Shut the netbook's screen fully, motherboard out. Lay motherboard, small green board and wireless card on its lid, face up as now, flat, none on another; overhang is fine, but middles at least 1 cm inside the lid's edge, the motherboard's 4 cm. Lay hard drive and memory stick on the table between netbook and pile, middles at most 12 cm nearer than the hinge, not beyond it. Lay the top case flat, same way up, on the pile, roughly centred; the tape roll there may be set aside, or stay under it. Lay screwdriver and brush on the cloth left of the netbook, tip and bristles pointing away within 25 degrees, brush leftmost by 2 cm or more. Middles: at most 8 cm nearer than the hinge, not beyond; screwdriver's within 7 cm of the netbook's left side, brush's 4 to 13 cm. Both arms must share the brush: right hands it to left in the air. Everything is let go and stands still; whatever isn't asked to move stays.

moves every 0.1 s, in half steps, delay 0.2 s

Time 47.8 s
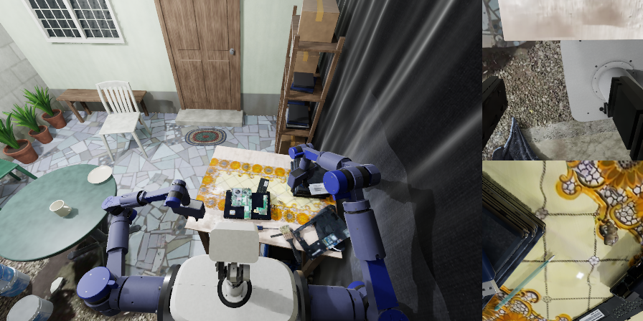C548 R579738415501600497419499441076e584620343 L437741370500600500598500479047e359704366

R543488530504480502500e480510509
R533486529506484500500e484508507
R523488521504488500500e488506504
R515494513502492500500e492506504
R504498506e496502502
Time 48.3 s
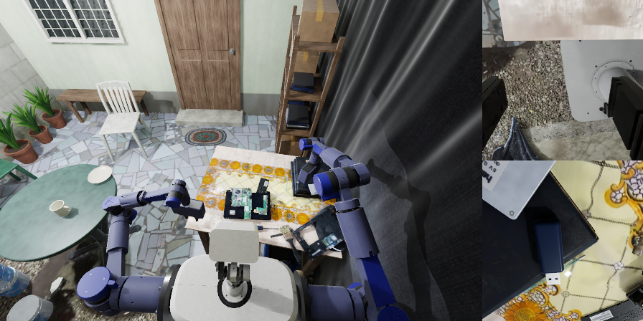C548 R589735423500600500431500428076e580623345 L437741370500600500598500479047e359704366

hold
hold
hold
hold
R490514506500496500468
R483530515500492500468
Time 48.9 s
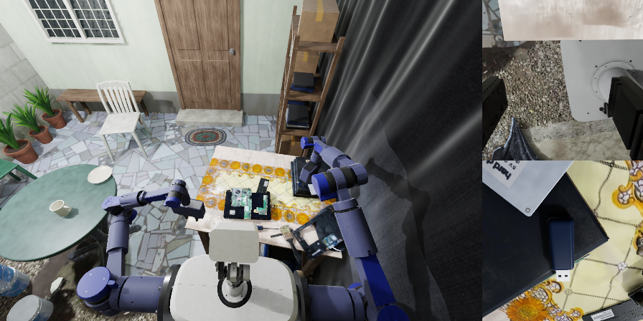C548 R590735424500600500432501427076e579624346 L437741370500600500598500479047e359704366

R483540515500494500480
R484542511500494500494
R490540506
R496536502
R500528500
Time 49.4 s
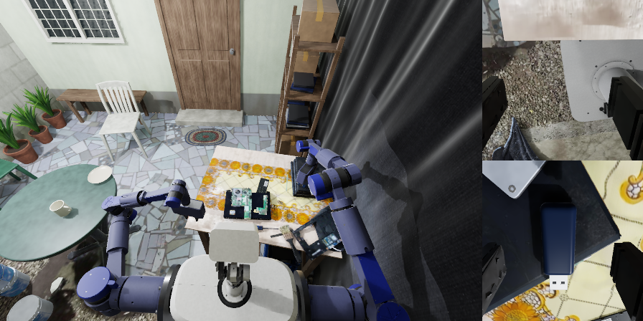C548 R586744426500600500435500424046e578629349 L437741370500600500598500479047e359704366

R500522498
R500512500
hold
hold
hold
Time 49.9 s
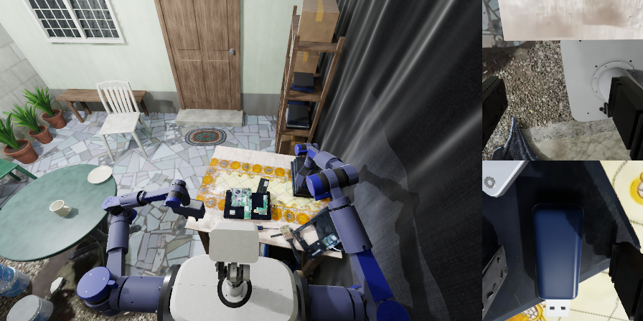C548 R586748427500600500436501423046e578631351 L437741370500600500598500479047e359704366

hold
R500500500500500500460
R500500500500500500460
R500500500500500500468
R500500500500500500482
R500498500500500500482
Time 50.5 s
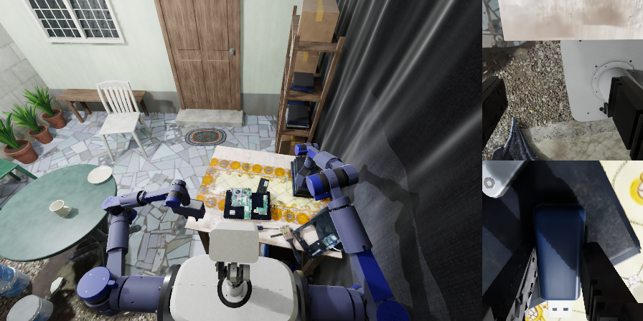C548 R586748427500600500436501423019e578631351 L437741370500600500598500479047e359704366

R500500500500500500482
R500484500
R500468500
R492466498500520500490
R486468497500538500490
R482482495500550500490
R482494495500560500490
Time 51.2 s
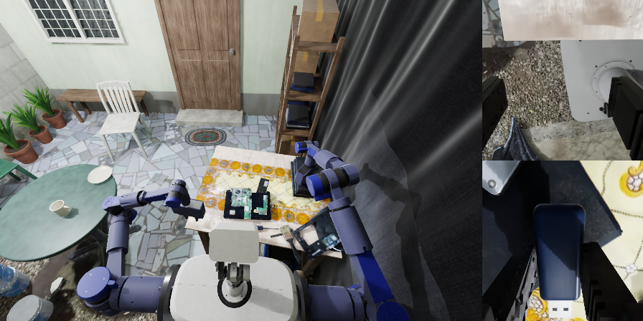C548 R584743426500600500425500434019e576629349 L437741370500600500598500479047e359704366

R480500493500562500490
R480502493500562500490
R480502493500562500490
R478502493500562500490
R478502493500562500490
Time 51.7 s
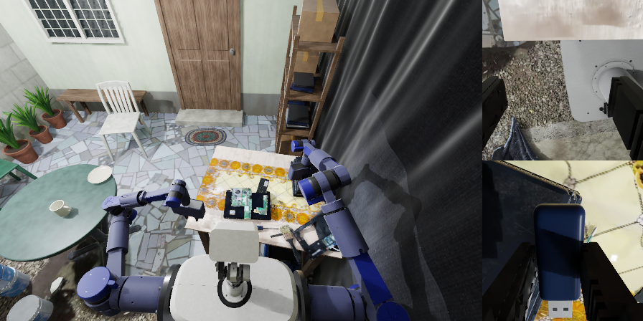C548 R579741425500600501401500488019e568629347 L437741370500600500598500479047e359704366

R478502493500562500490
R480502493500562500490
R480504493500562500490
R480504493500562498490e486500495
R478504493500560498490e488500494
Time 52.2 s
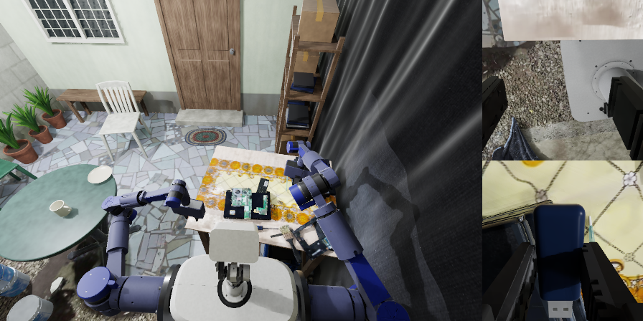C548 R573742423500600501412500547019e561630345 L437741370500600500598500479047e359704366

R480504493500560500490
R482504495500562500490
R484508495500562500490
R486510495500562500490
R484536495500546500490e494512506
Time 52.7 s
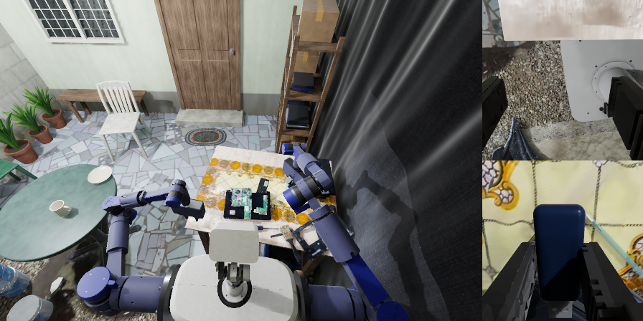C548 R568743421501600501454500589019e556632344 L437741370500600500598500479047e359704366

R480562493500532500490e499522514
R486590495500516502490
R496610498
R500594496
R500564496
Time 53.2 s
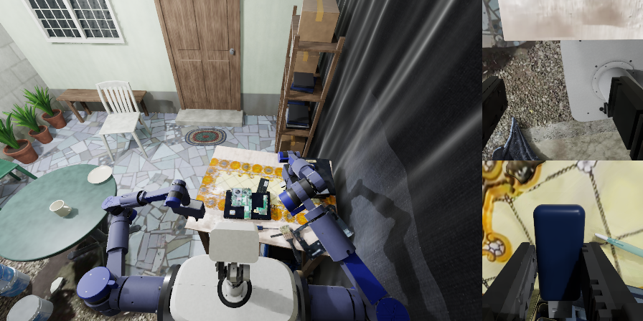C548 R565761421501600501479499598019e554638347 L437741370500600500598500479047e359704366

R500538498
R502522502e518508511
R500512500e518502509
hold
hold
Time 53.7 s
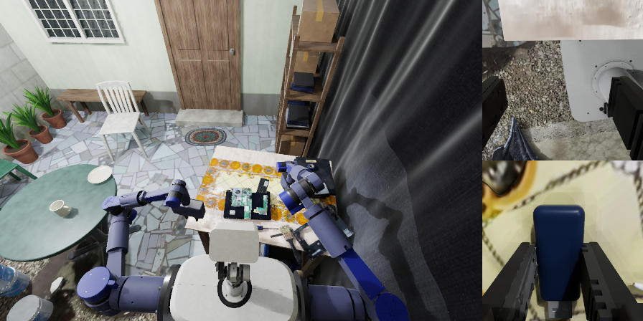C548 R566772420501600500478500598019e556644352 L437741370500600500598500479047e359704366

hold
hold
R500500500500500500516
R500500500500500500516
R500500500500500500511
hold
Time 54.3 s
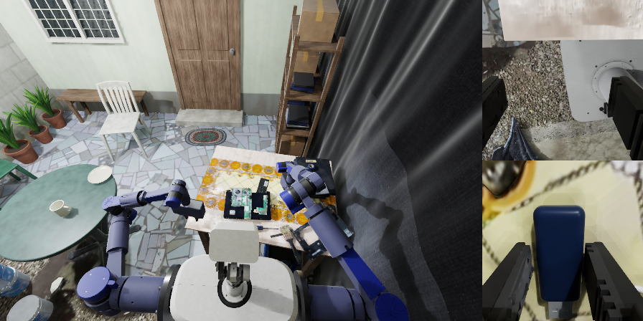C548 R566772420501600500478500598033e556643351 L437741370500600500598500479047e359704366

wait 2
R500472500
R500444500
R500414502
R500396502
R508386502
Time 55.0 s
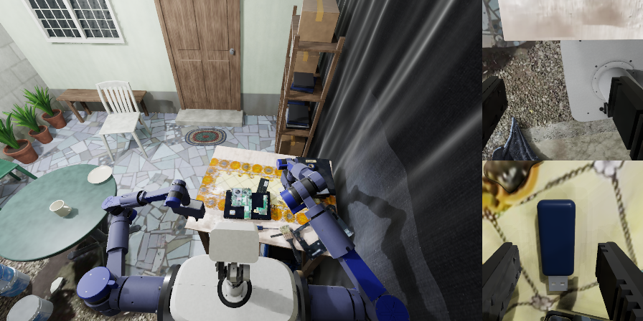C548 R565761420501600501479499598033e557638349 L437741370500600500598500479047e359704366

R512388502e525442469
R550412502500502500500e545448482
R584436501500506500500
R604458498500510500500
R610472498500510500500
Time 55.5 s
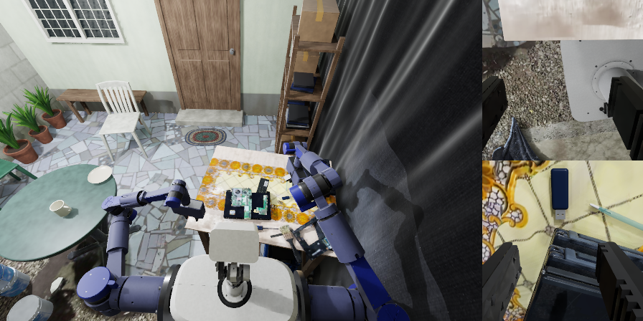C548 R577736420500600501481500598033e565625343 L437741370500600500598500479047e359704366

R610476498500508500500
R608478498500508500500
R586482499500508500500
R566486499
R534494499
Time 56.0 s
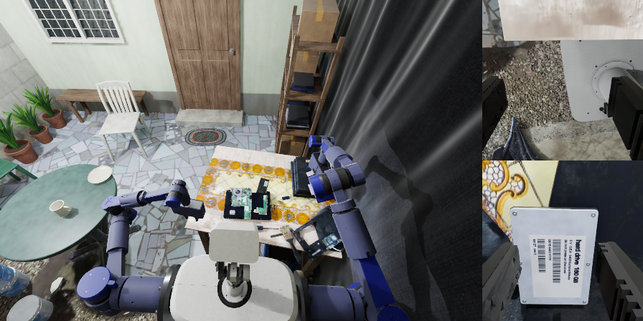C548 R602731419501600500489500599033e577621343 L437741370500600500598500479047e359704366

R508500500
hold
hold
R508516502500500500540
R516534503500500500540
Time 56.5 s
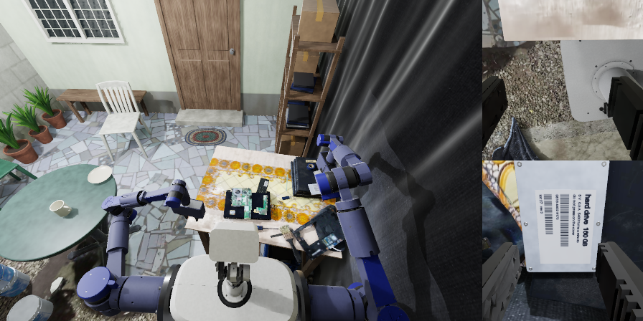C548 R607730419501600500489500599033e581621344 L437741370500600500598500479047e359704366

R520540503500500500535
R520540503500498500519
R516542503
R512544502
R506542502
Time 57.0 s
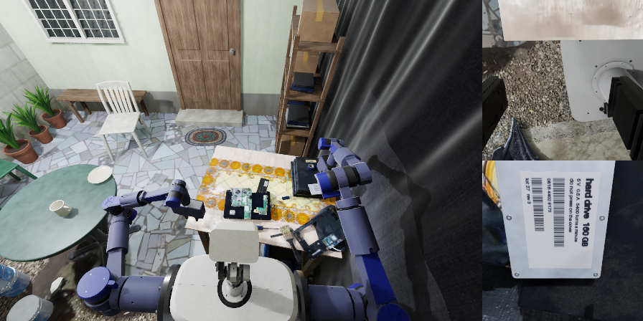C548 R611740421501600501488499599081e583625348 L437741370500600500598500479047e359704366

R502536500
R502528500
R502522500
R500512500
hold
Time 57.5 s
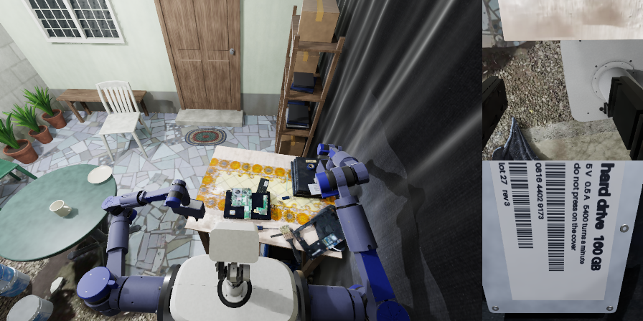C548 R611747421501600501488499599081e584628350 L437741370500600500598500479047e359704366

hold
hold
R500500500500500500460
R500500500500500500460
R500500500500500500460
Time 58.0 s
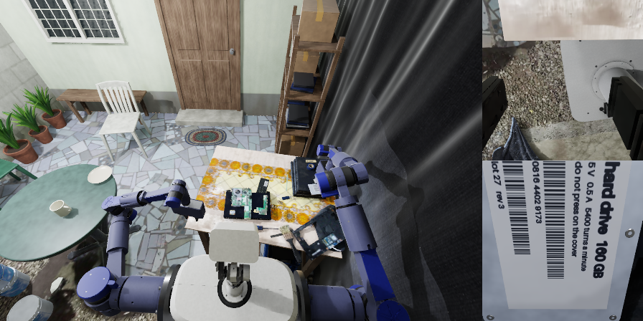C548 R611748421501600501488499599070e585629351 L437741370500600500598500479047e359704366

R500500500500500500460
R500500500500500500460
R500486500
R500472500
R480462491500494500490
R459454480500490500490
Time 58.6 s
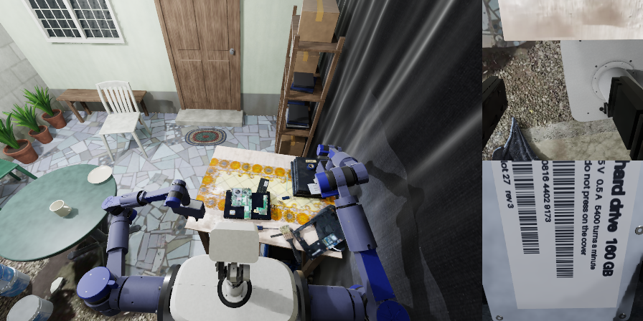C548 R611746420500600500488500599070e583627349 L437741370500600500598500479047e359704366

R429474467500482500490
R404496454500476500490
R394504450500474500490
R398502452500474498490
R396510452500472498490
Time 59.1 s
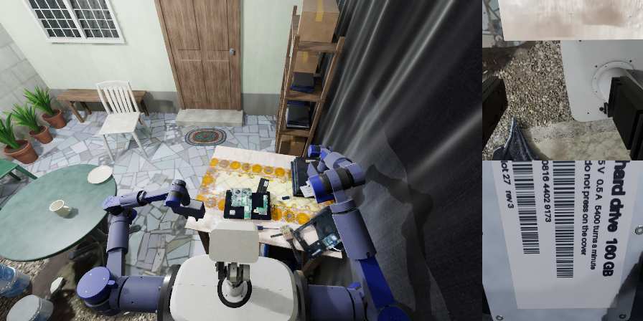C548 R592741411501600500471500596070e572621341 L437741370500600500598500479047e359704366

R398516452500470500490
R437558469500484500490
R471596487
R490608490e506546546
R498602496e516548547
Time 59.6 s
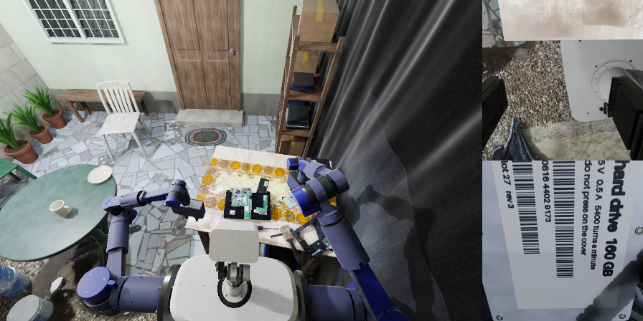C548 R572753402501600501454500589070e560621337 L437741370500600500598500479047e359704366

R502576498
R500550498
R500530498
R500520500
R500512500
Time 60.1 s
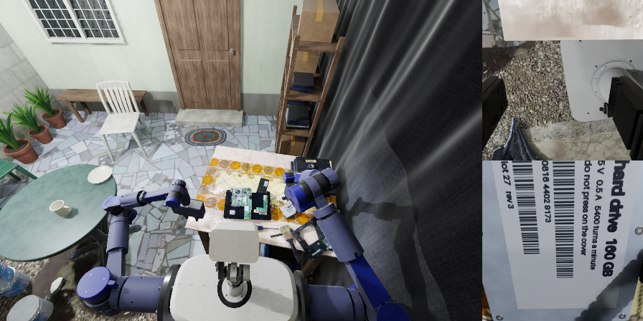C548 R571771401501600500454501589070e562630345 L437741370500600500598500479047e359704366

Re510498504
Re510496502
hold
hold
hold
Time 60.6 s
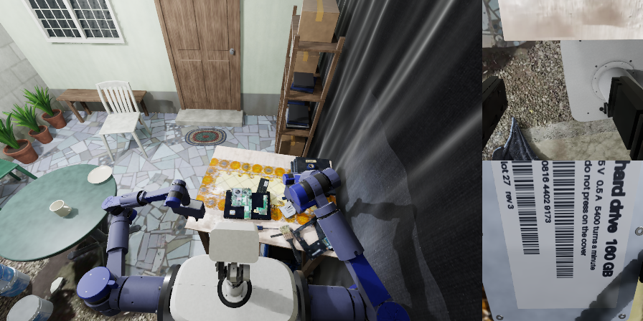C548 R572772401501600500454500589070e562631346 L437741370500600500598500479047e359704366

R500500500500498500514
R500500500500498500513
R500500500500500500510
hold
hold
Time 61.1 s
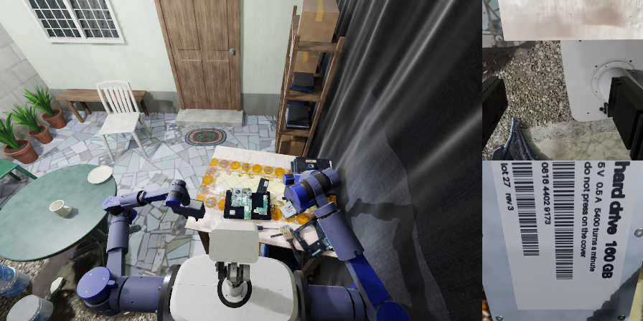C548 R572772401501600500454500589082e563630345 L437741370500600500598500479047e359704366

hold
R500474500
R500450500
R502422494
R505406484
R514416457
R521432431500502502500e517430431
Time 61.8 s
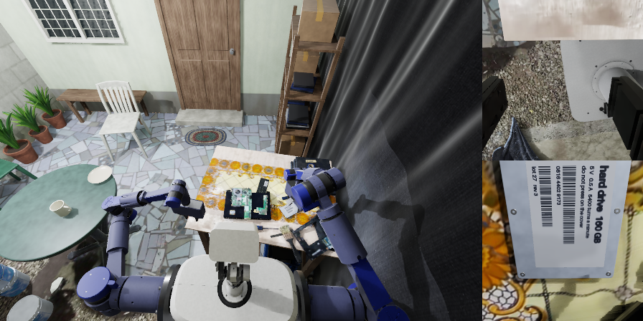C548 R572757400502600500454500589082e563622338 L437741370500600500598500479047e359704366

R523440417e519430425
R525446413502502500500
R525450415
R525452417500502500500
R519462435
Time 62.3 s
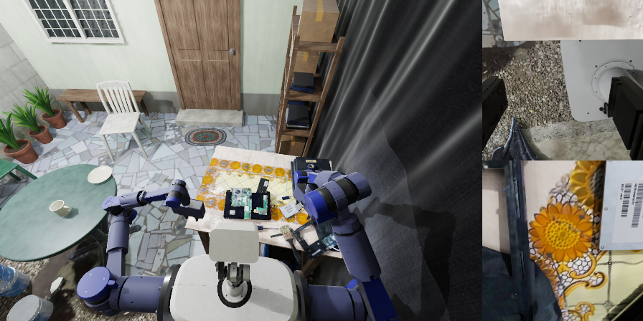C548 R579741376501600500455501589082e565606319 L437741370500600500598500479047e359704366

R514470453
R507484476
R502496494e510494492
hold
hold
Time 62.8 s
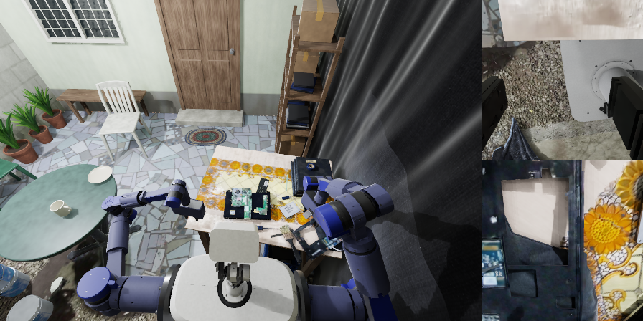C548 R582736367501600500456500590082e567600308 L437741370500600500598500479047e359704366

hold
hold
R508526510500502500462
R517554521500500500462
R521574525500498500474
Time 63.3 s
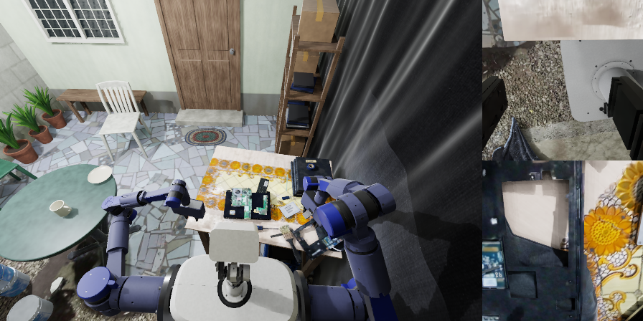C548 R582738368501600500456500590070e568601312 L437741370500600500598500479047e359704366

R523582529500498500491
R525586529
R525586527
R515570515
R504554504
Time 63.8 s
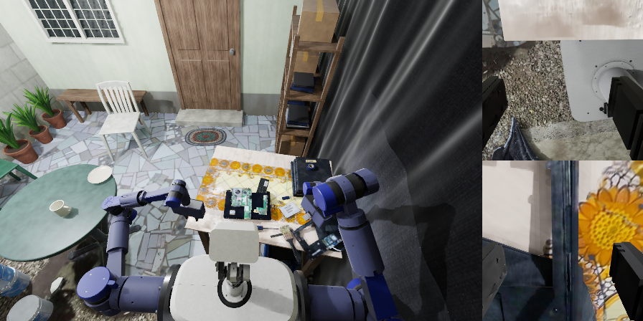C548 R588761376501600500455500589046e572611330 L437741370500600500598500479047e359704366

R500536500
R500526498
R500512500
hold
hold
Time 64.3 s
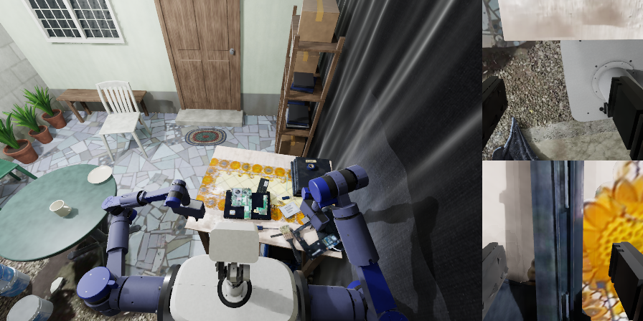C548 R589768376501600500455501589045e573617338 L437741370500600500598500479047e359704366

hold
hold
R500500500500498500460
R500500500500498500460
R500500500500500500468
R500500500500500500484
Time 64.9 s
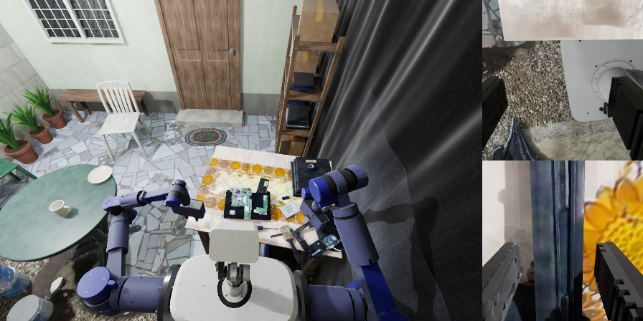C548 R589768376501600500454501589017e573617338 L437741370500600500598500479047e359704366

R500500500500500500484
R500500500500500500484
R498484500
R494468500
R488438498
R484414499
R482402501
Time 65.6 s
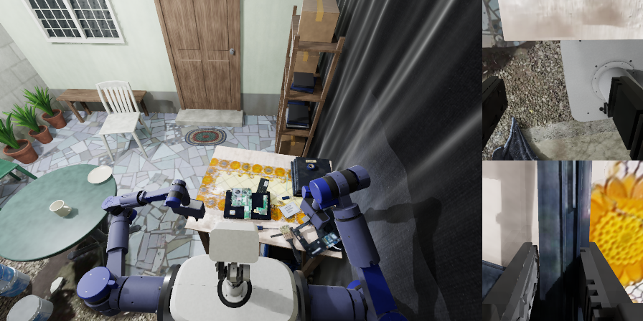C548 R588761376501600500454500589017e573613333 L437741370500600500598500479047e359704366

R482398499
R487406523502492500490
R490416546502482500490
R501450574500468500490
R510480596500458500490
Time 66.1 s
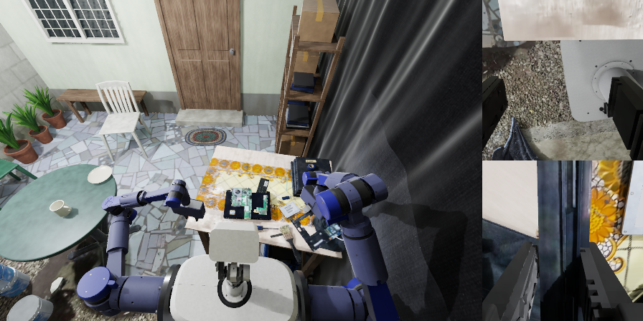C548 R583737380501600500449500586017e572605321 L437741370500600500598500479047e359704366

R514498600500458500490
R516500599500460500490
R516502599500458500490
R514502600500458500490
R516502601498460500490e527560567
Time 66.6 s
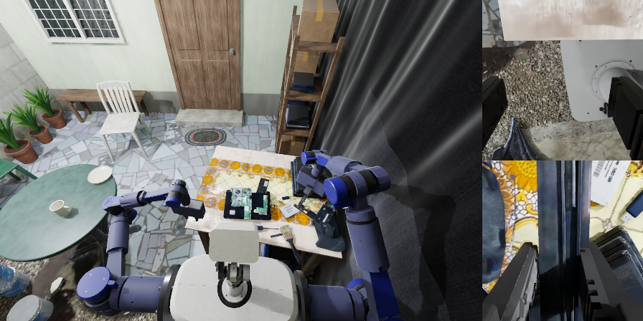C548 R587733407501600501419500559017e582612334 L437741370500600500598500479047e359704366

R514502602498458500490e523568567
R514502600500458500490
R516502599500460500490
R513532582500468500490
R511562564500474500490
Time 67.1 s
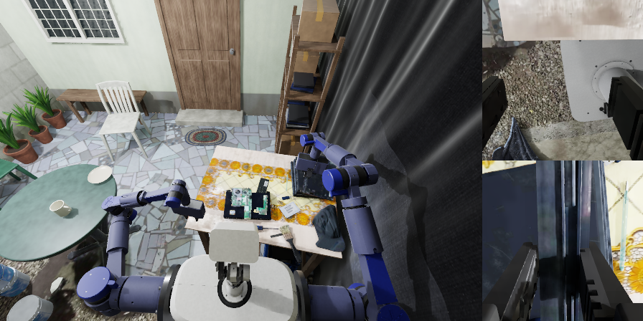C548 R591733436501600501402501519017e589631351 L437741370500600500598500479047e359704366

R505566532498486500490
R500558508
R498540500
R500526500
R500512500
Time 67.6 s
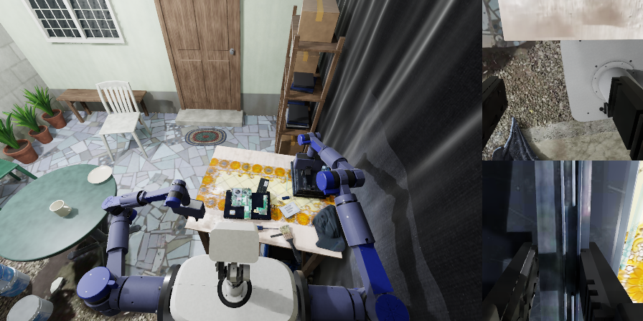C548 R592746442501600500401501511017e591644359 L437741370500600500598500479047e359704366

hold
hold
hold
R500500500500500500528
R500500500500500500528
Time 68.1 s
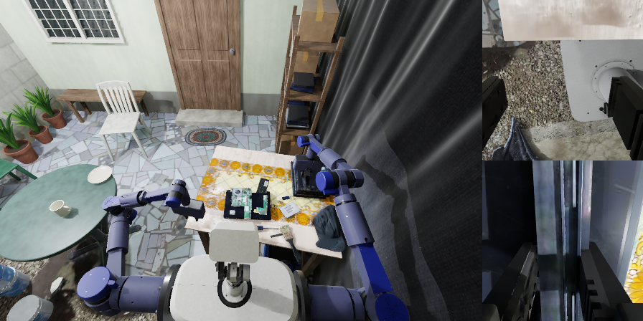C548 R592748442501600500401501511016e591645360 L437741370500600500598500479047e359704366

R500500500500500500521
hold
hold
hold
hold
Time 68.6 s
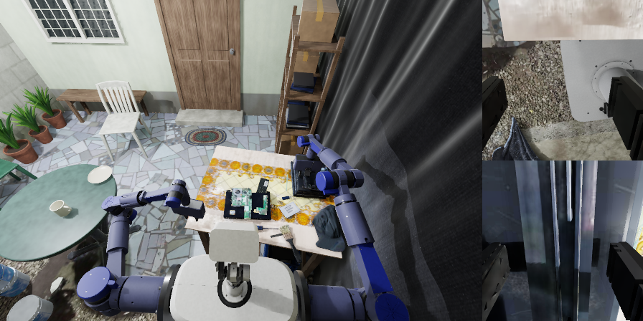C548 R592748442501600500401501511044e591645360 L437741370500600500598500479047e359704366

R500468500
R500436498
R488442454
R476460411
R471478389
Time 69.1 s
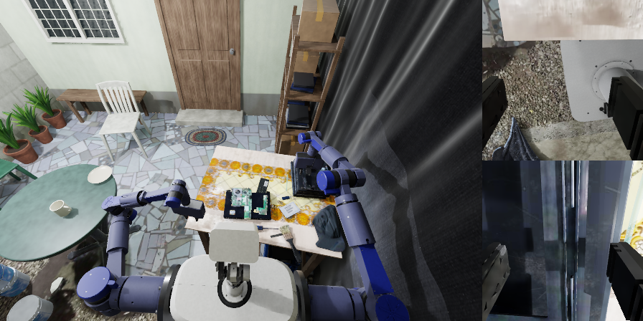C548 R591740438501600500401501510044e590638355 L437741370500600500598500479047e359704366

R469490383
R467498379
R467500381
R461508385502492500500
R457516388500484500500
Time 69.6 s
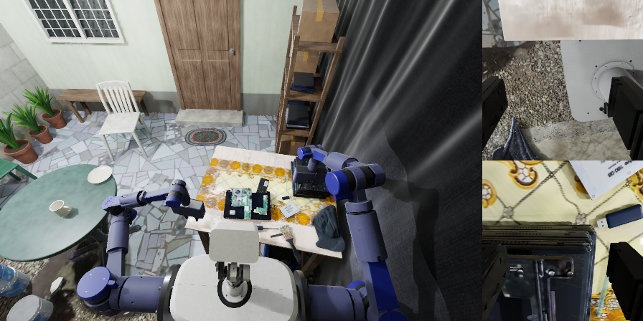C548 R583738407501600500401501510044e584615337 L437741370500600500598500479047e359704366

R455522388500482500500
R453524388500484500500e448470440
R453524388500484500500e446476440
R456526390500484500500
R456526390500482500500
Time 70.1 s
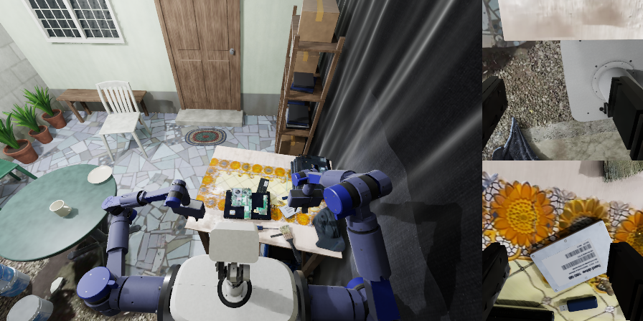C548 R571744377500600500400500496044e574604321 L437741370500600500598500479047e359704366

R456524392502482500500
R464520413502486500500
R473514435500490500500
R487508469
R496502492
